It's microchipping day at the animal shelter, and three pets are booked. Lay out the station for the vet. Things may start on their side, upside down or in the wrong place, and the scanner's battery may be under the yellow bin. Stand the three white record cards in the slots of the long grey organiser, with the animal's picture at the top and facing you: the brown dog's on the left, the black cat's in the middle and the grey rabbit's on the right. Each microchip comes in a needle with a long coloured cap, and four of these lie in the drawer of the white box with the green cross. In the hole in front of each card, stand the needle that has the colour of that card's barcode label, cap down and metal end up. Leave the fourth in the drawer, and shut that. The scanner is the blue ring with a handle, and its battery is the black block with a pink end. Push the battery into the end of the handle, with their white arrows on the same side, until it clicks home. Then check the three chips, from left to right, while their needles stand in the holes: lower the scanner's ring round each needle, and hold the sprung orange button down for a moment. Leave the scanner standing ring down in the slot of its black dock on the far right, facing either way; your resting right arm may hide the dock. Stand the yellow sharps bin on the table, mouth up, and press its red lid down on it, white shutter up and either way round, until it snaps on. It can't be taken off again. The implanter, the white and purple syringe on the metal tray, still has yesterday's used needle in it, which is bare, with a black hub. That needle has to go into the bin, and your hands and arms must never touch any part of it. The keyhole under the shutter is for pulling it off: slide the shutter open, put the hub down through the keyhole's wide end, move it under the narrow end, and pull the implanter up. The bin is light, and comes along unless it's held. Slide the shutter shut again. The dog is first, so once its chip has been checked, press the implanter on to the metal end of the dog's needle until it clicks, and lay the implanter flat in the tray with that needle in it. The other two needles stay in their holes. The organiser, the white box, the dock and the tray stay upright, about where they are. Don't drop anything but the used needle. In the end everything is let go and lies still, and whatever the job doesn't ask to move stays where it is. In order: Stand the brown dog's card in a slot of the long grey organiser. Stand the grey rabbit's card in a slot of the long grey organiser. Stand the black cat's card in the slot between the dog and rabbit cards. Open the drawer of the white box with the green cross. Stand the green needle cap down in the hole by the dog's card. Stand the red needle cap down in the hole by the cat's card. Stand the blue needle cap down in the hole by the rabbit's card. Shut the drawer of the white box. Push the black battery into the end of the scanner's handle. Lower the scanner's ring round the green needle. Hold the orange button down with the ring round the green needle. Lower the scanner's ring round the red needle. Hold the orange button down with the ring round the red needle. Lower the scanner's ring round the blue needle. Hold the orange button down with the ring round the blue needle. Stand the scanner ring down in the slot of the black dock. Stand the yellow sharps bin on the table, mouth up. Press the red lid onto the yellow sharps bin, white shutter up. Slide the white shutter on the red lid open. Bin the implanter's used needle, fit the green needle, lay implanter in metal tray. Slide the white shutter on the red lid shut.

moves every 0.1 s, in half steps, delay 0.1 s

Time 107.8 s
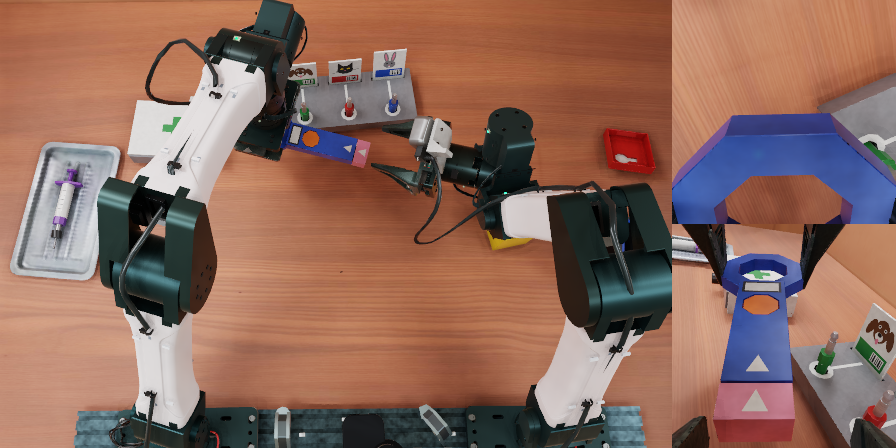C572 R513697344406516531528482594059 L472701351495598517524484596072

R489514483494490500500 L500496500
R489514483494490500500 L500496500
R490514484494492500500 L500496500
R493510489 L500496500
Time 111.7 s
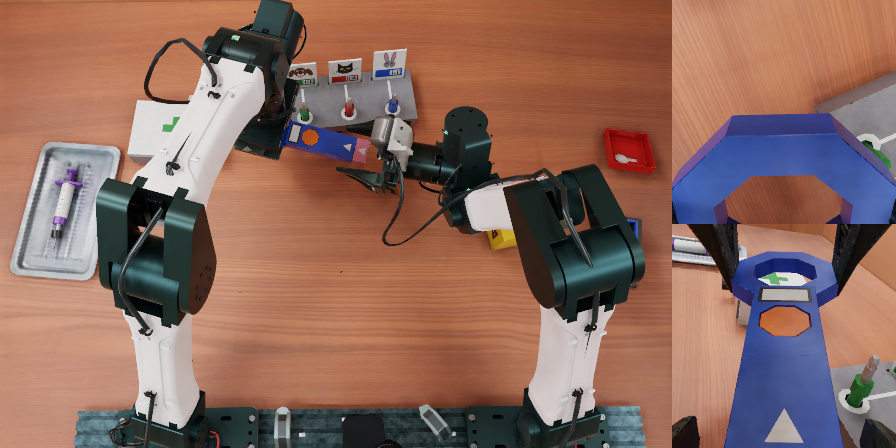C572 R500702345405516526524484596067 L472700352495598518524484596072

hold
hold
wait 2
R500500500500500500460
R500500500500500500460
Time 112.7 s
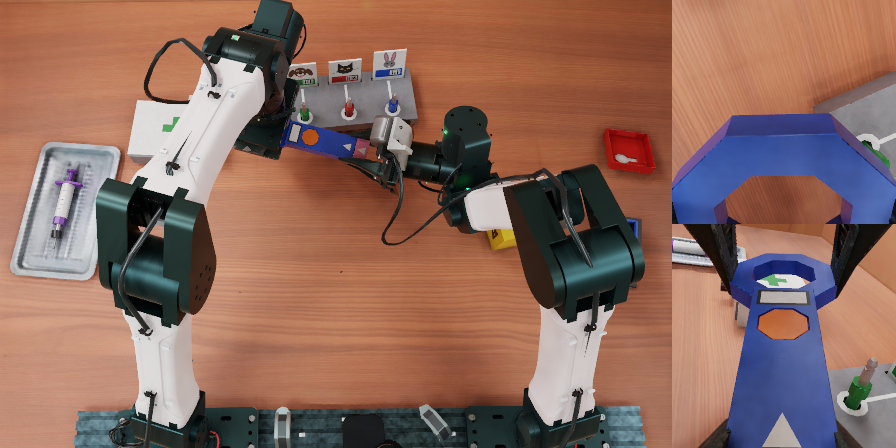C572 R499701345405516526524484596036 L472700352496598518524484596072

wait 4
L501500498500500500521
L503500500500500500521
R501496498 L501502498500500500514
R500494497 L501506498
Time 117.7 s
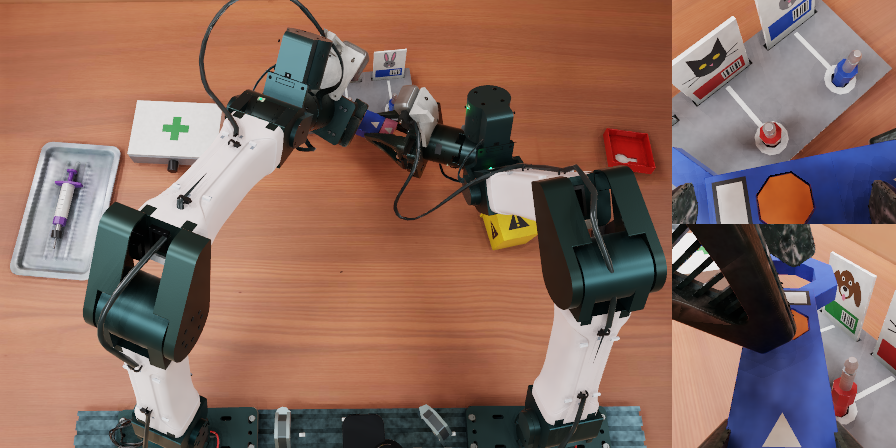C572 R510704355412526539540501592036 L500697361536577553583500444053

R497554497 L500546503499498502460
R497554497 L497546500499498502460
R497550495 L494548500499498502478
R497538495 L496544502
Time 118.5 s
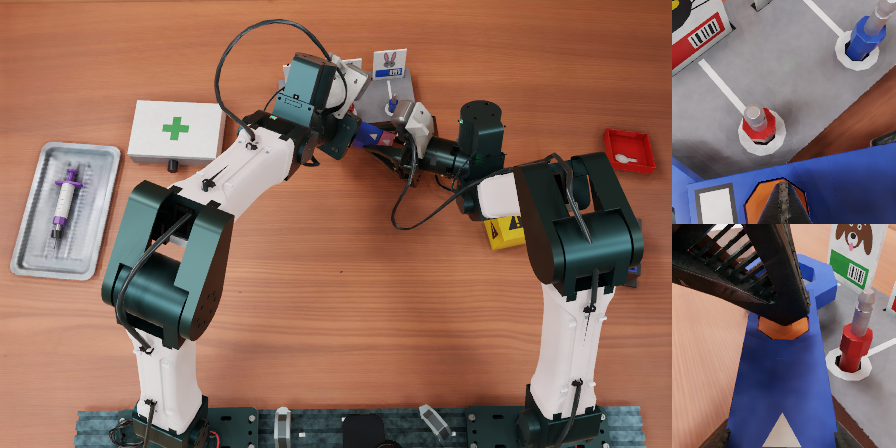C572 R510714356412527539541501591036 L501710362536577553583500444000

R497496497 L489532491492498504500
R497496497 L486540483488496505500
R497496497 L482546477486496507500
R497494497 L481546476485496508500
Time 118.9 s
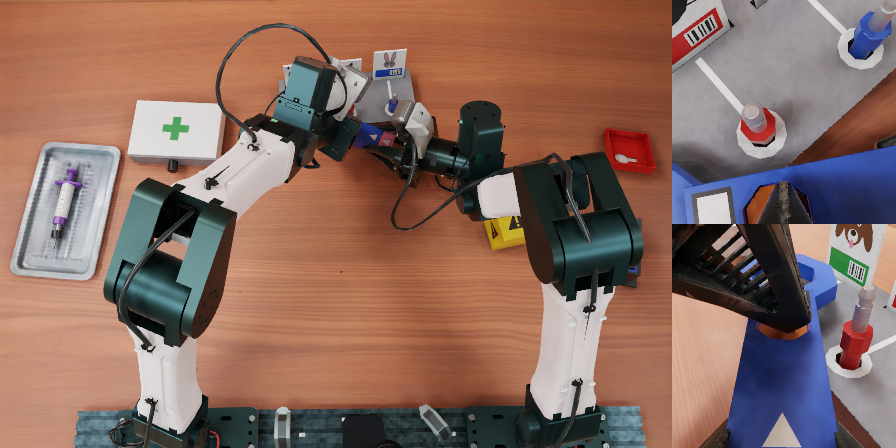C572 R510715356412528539541502591036 L500711361536577553583499444000

R496492499 L481546476485496508500
R496488499 L484542479486496507500
R496490499 L483542480486496507500
R496490499 L484542479486496507500
R496490499 L483540480486496507500
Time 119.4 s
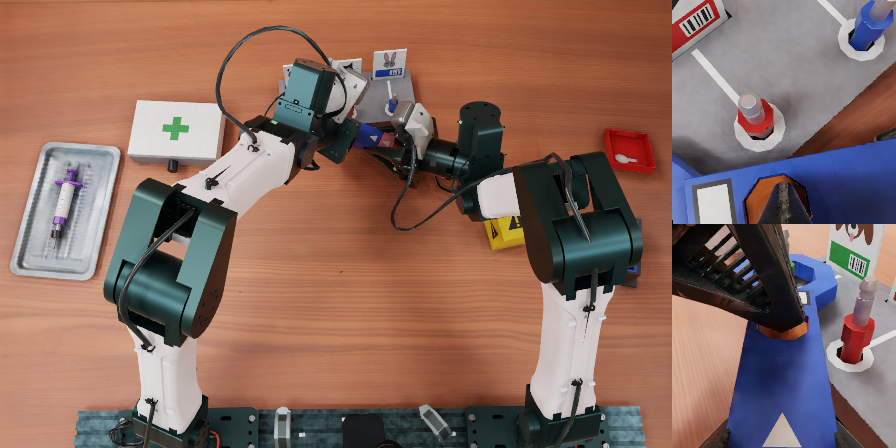C572 R510715356412528539541502591036 L500712361536577552583499444000

R497490497 L484540479486496507500
R497490497 L483540480486496507500
R497490497 L484538481489496507500
R497488500 L486534486489498507500
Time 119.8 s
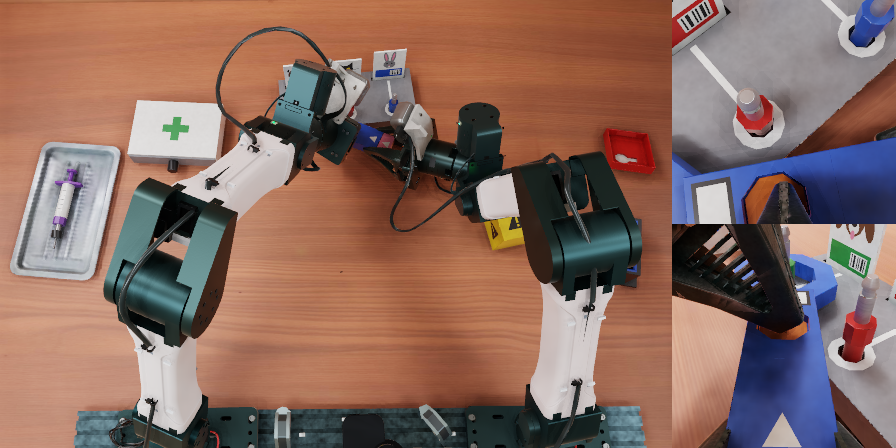C572 R510716355413528539542502591036 L500712361536578552583499444000

R497488500 L486534486489498507500
R497494500 L496492502500498500500
R496498499506498502490 L504450519511498496500
R496484499506498502490 L503418521511498496500
R496470499503496503490 L504390519511498496500
R495452496 L503372515511498496500
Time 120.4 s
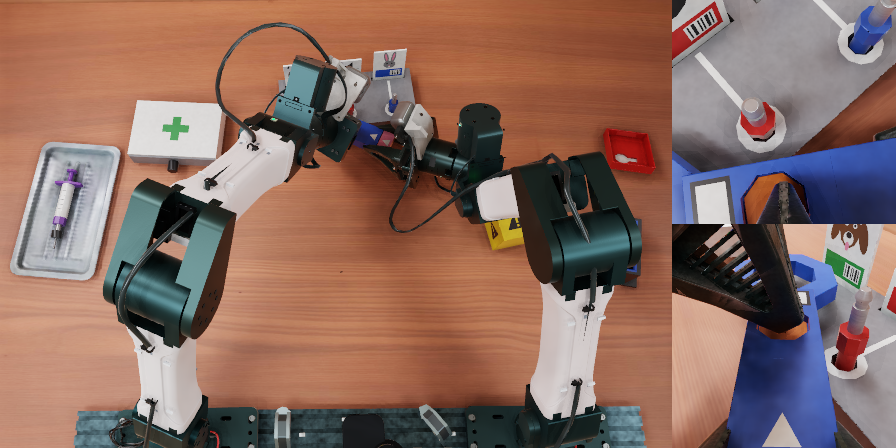C572 R510714356412526540541500591036 L500711360534580549583499444000

R499428502502498501490 L504350519516498493500
R510422506 L513348524519498493500
R521432510502502501490 L522362524519500493500
R545458512 L545392525519500493500
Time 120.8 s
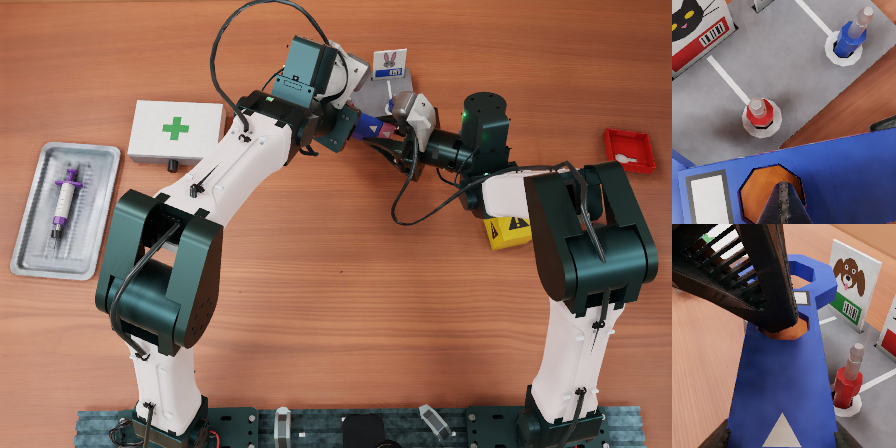C572 R510704355412526540541499591036 L500700360534581548583498444000

R562478513497502500490 L564412523516500493500
R573490512 L574434524515498494500
R576502509498498496490 L575454529514494493500
R563514503 L558472531512492495500
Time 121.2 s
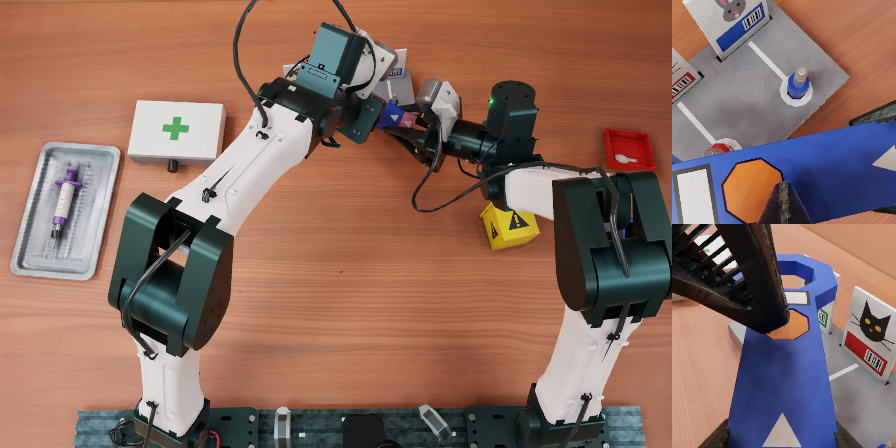C572 R521701357413526541543501590036 L512696360536580548581498441000

R550514503 L547476532512490495500
R534508503503494500490 L533470533514490493500
R527508499500492500490 L524472533512490495500
R513506498499492502490 L511470530511490496500
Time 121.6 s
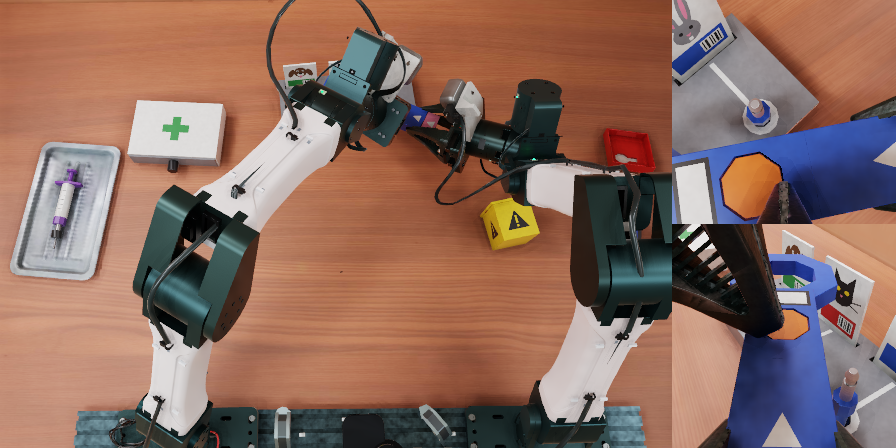C572 R528703358414528542544500590036 L518698360537579548581498441000

R505504497500492503490 L504468529511490496500
R501504496500492503490 L500468528511492496500
R501504496499492504490 L500468528511492496500
R501504496497492503490 L500468528513492498500
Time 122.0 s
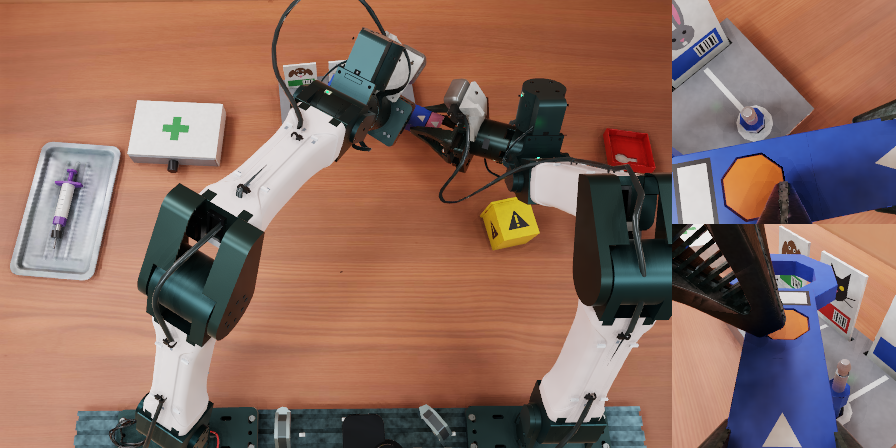C572 R528703358414528542544499590036 L519698361537579549582498442000

R501504496497492503490 L498468527511492496500
R501506496497494503490 L499472520510494498500
R501512496 L500478516507496498500
R501518496494498500490 L499482510
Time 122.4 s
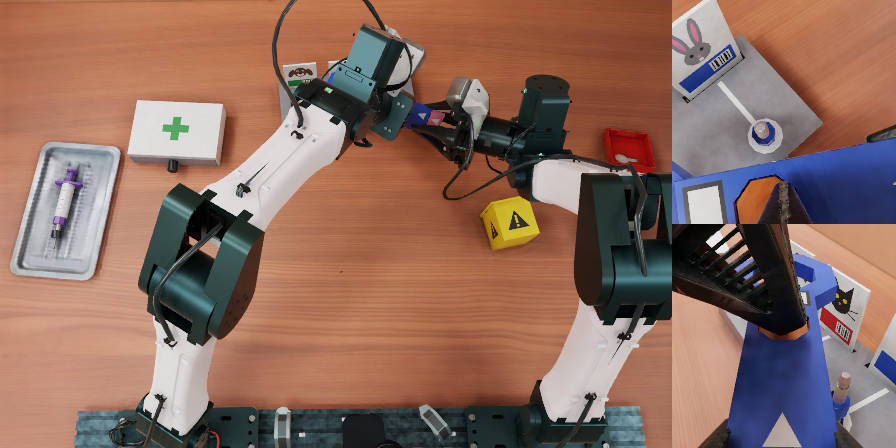C572 R528701358412525539540498592036 L519696363535577553583499445000

R501518498 L500486506
R503518503494502498490 L500490503
R505516504495504496490 L502490501
R505512504497506497490 L502490501
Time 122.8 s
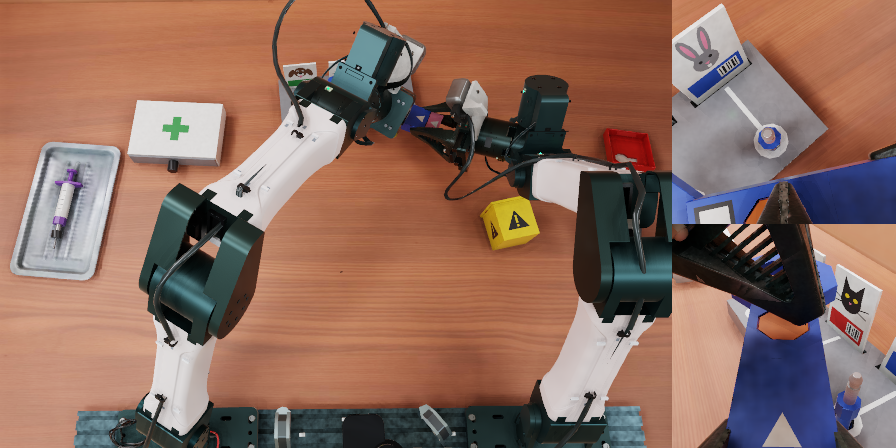C572 R528702357410525537538500592036 L519696364535577553584500445000

R505508504 L502490501
R505508504 L503492500
R503508503 L503492500
R503506500 L503494500
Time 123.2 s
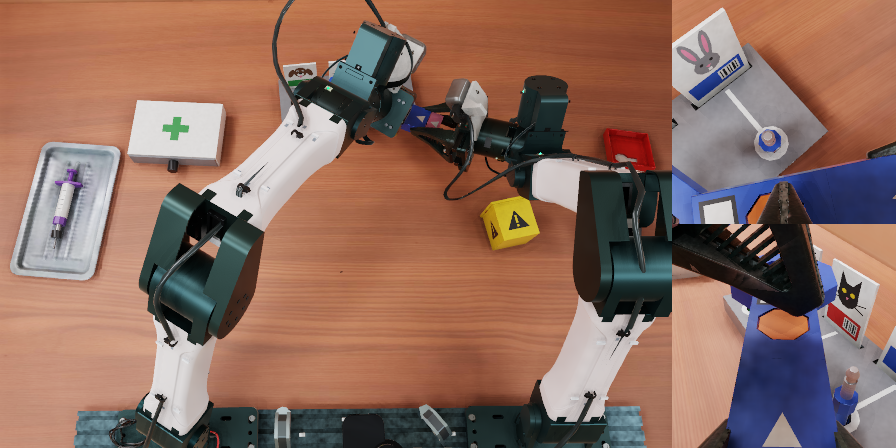C572 R528702358411526538540499592036 L519696364535577554584500445000

R501504498 L500494500
R500504497 L501494498
R501504496 L501496498
R500504494 L500496500
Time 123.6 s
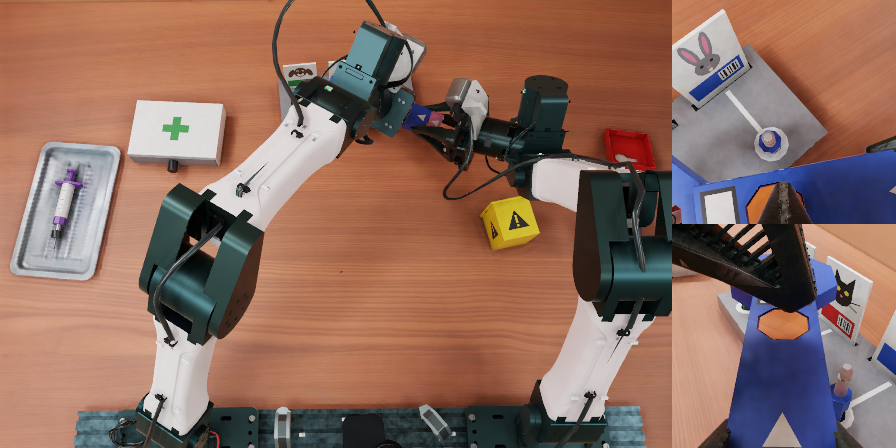C572 R528702358412526539541499591036 L519695364535577554584500445000

R500504494 L500496500
R500504494 L500496500
R498502496 L500496500
L500496500
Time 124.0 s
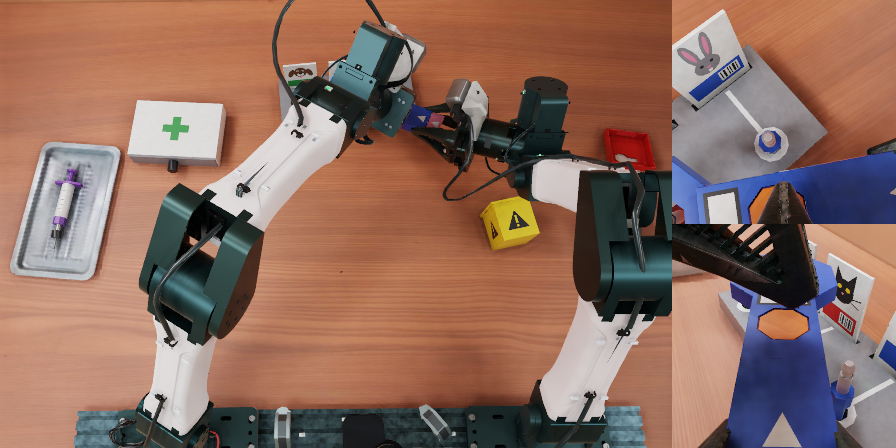C572 R528703358412526539541500591036 L519695364535577554584500445000

L500496500
L500496500
L500496500
R500512497 L496510499499500502500
R500526497498498499490 L493526496
R500542497 L493542496
R500552497 L492564491495500503500
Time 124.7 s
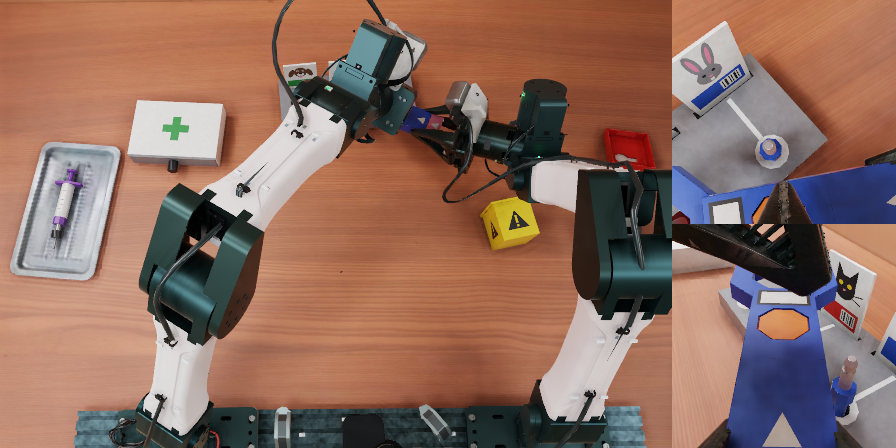C572 R528705358412527539541501591036 L520695365536575556584500445000

R500548500 L490582484489500507500
R500544500 L490588484489500507500
R500534500 L490594484489500507500
R500524500503498500490 L489602483486502507500
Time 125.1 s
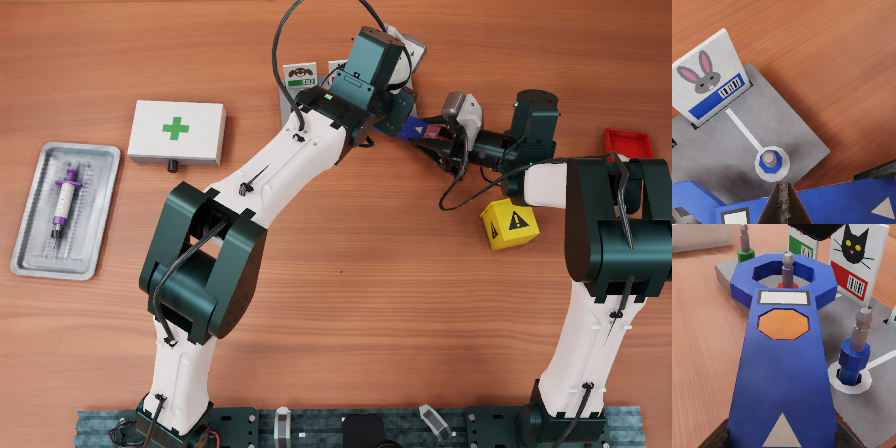C572 R528713358412527538541502591036 L520698366538572558584500445000

R500514500 L489596483485502508500
R500508500 L490586484486502507500
R500500497503498500490 L487586478485500508500
R500494497 L480594470481500510500
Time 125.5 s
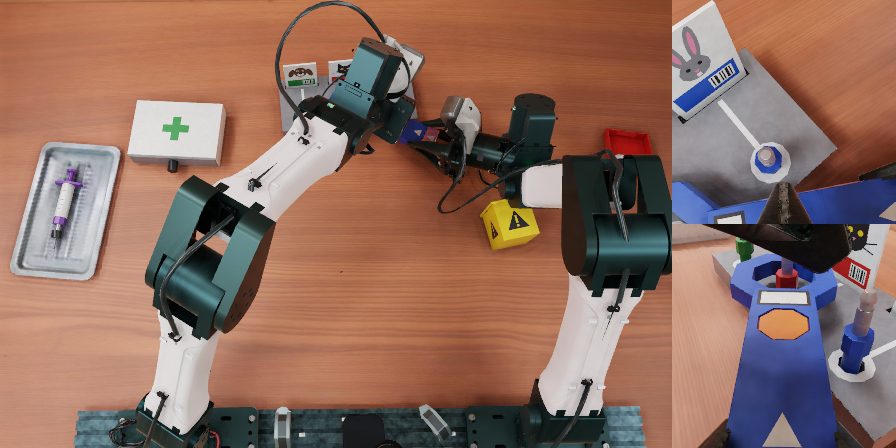C572 R528714358412527539541501591036 L520703366538572558584500445000

R500494497 L478600463476500513500
R500492500 L477598462476500513500
R500492500 L477588465478500513500
R500492500 L477582465480500512500
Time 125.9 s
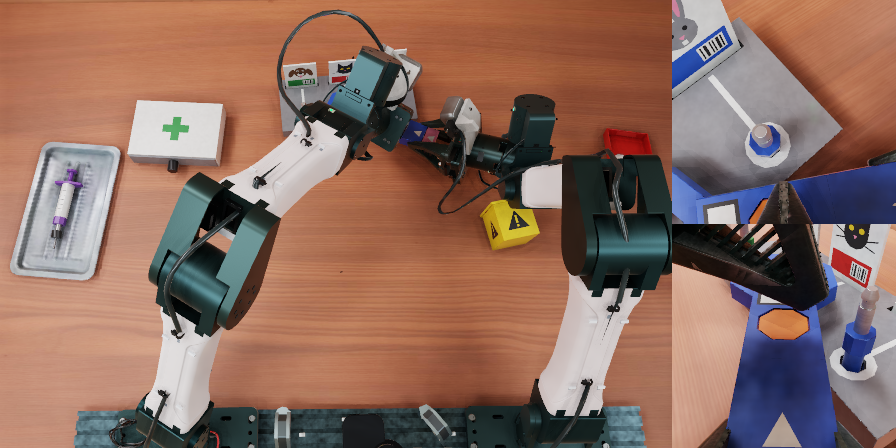C572 R528715358412527539541502591036 L519708365536575555584500445000

R500492500 L480574468481500510500
R500492500 L480572470481500510500
R500492500 L482568472484500510500
R500492500 L484566473484500510500
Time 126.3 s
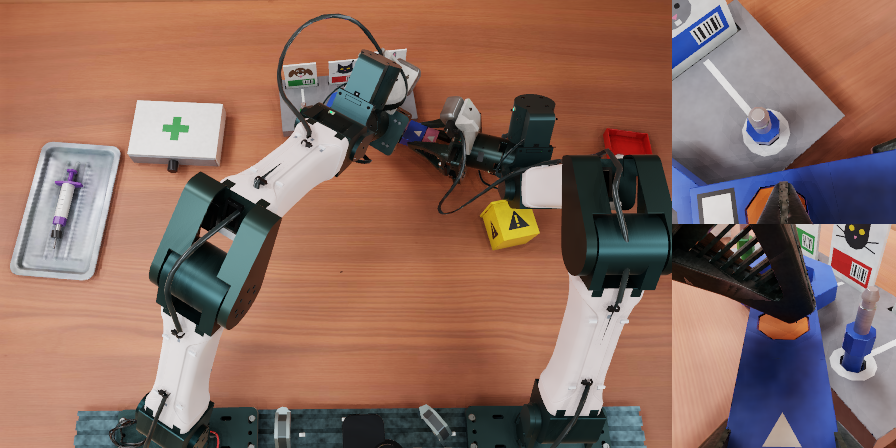C572 R528715358412527539540501591036 L519710364535577554584500445000

R500492500 L482564475484500510500
R500492500 L484562476485500508500
R500492500 L485556477486500507500
R500490503 L487546481489500507500
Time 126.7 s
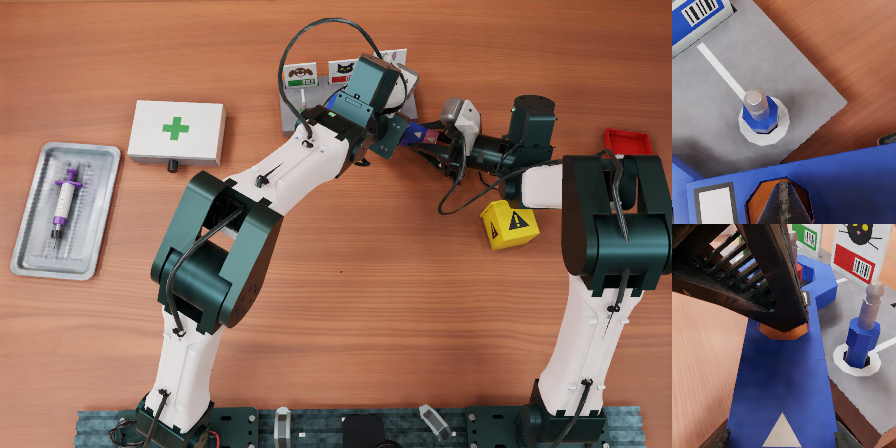C572 R528716357412528538540502591036 L518712363534578552584500445000

R499486504506500502490 L489540485489500507500
R499486504 L489540485490500505500
R499486504 L490538487490500505500
R499486504 L489540485490500505500
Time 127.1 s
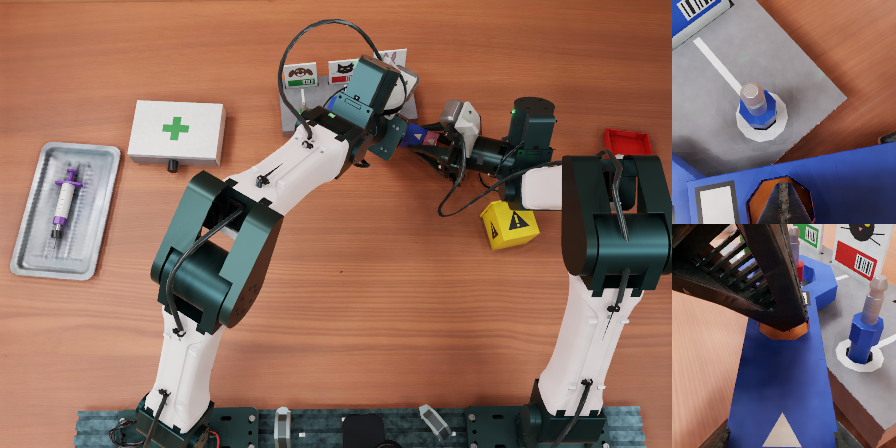C572 R528716357412528538540502591036 L518712362534578552584500445000

R498486506 L489538485490500505500
R499492504 L499496502500500500500
R499498504 L509452518510500495500
R497484503 L509420518511500493500
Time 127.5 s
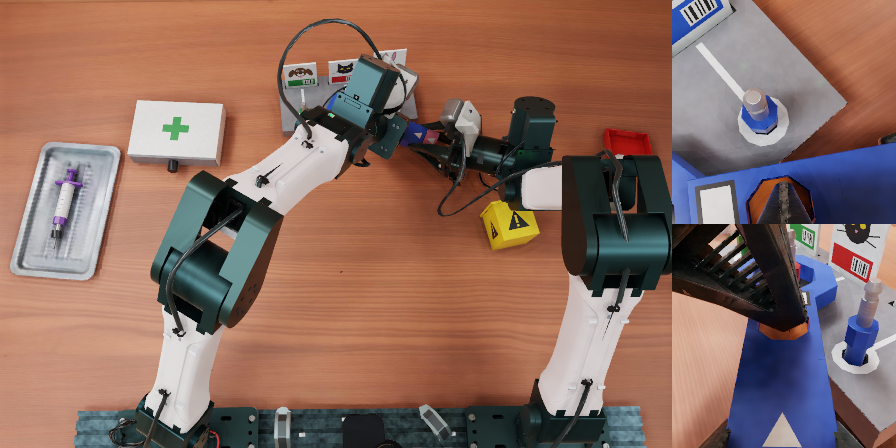C572 R529715357412527539541501591036 L518712363535578552584500445000

R497474500503498503490 L508392515510500495500
R496452502 L508370512511500493500
R497430503 L510350516515502492500
R508424506 L520350517519502490500
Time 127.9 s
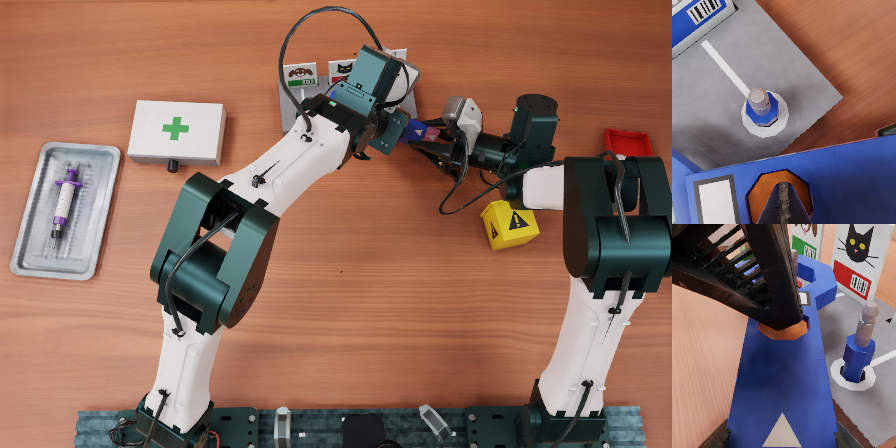C572 R528710357411525539540500592036 L518706362532581548584499445000

R517430511 L531360516519502490500
R538456514501504498490 L552388515516502490500
R558474515 L568408516515502492500
R569492514 L584438516512502492500
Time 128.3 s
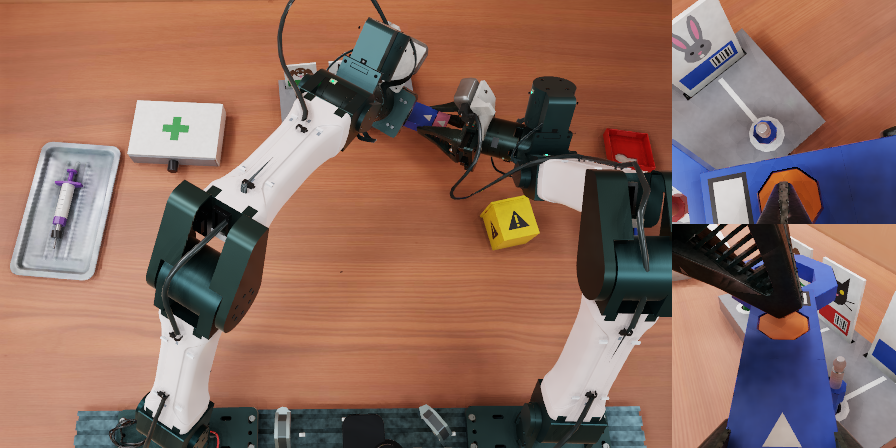C572 R533700358411524540541501591036 L522694364534579550583499444000

R570506510500500494490 L588468514511500493500
R554514507502498494490 L572488514507498495500
R541520504505496494490 L559488513508496494500
R526522501504494495490 L542480515510494495500
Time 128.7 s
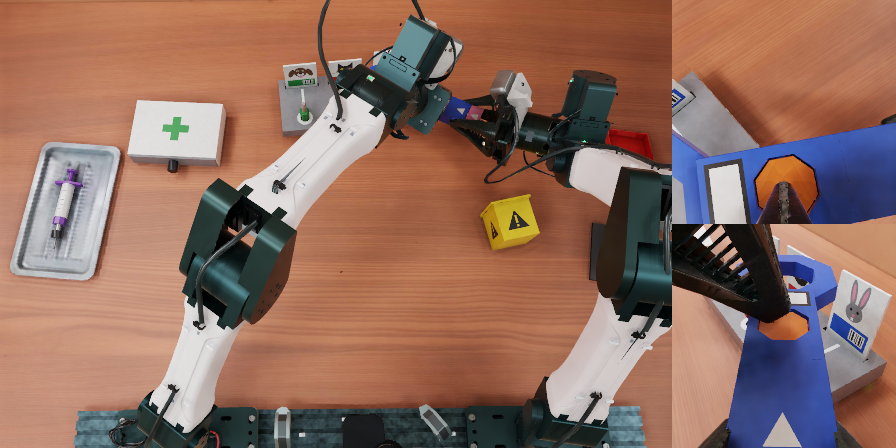C572 R545700360413526542544501590036 L533696365536579550582499443000

R515522497501492498490 L534484513508494496500
R505522497500492500490 L524484512508496496500
R498522496499492502490 L517482511508496496500
R495518496497492503490 L512478510508496496500
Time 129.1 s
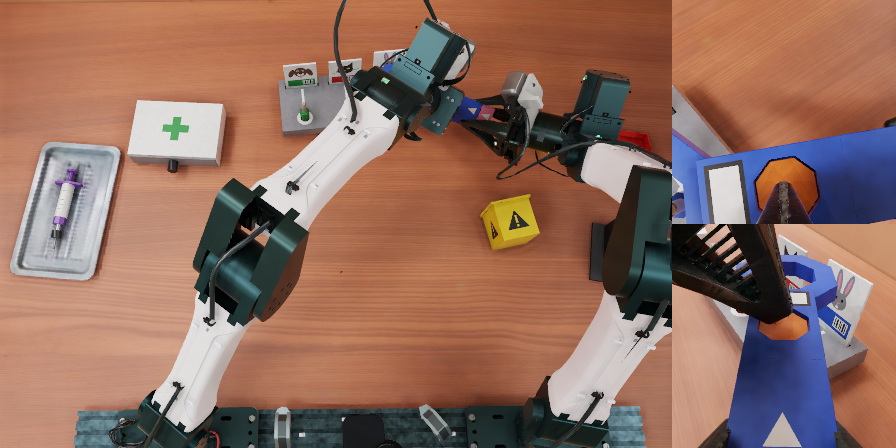C572 R548701360413527542543498590036 L536697365536578551583499444000

R494518495496494505490 L512478510508498496500
R494520495495494503490 L512478510507498498500
R494520495493494505490 L512478510507498498500
R494518495495496503490 L512480508505498497500
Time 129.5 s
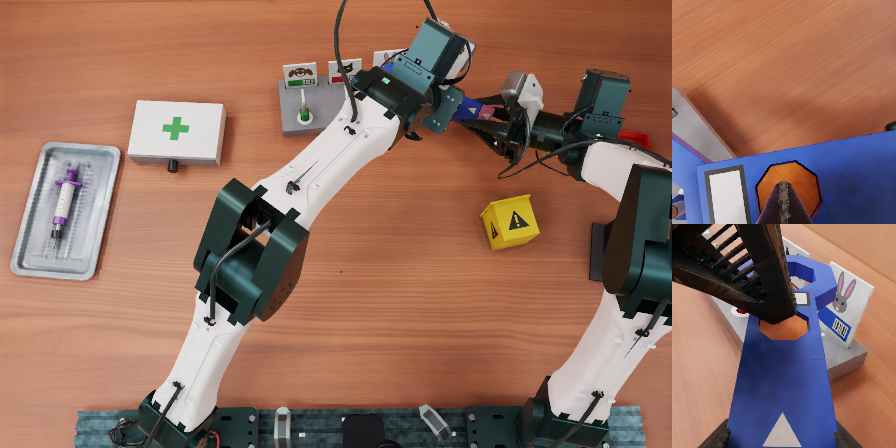C572 R547701360412526540541498591036 L536697366535578552583500445000

R495514496 L509480502
R498512499 L509480502
R500512500 L506482502
R502512501 L504486501
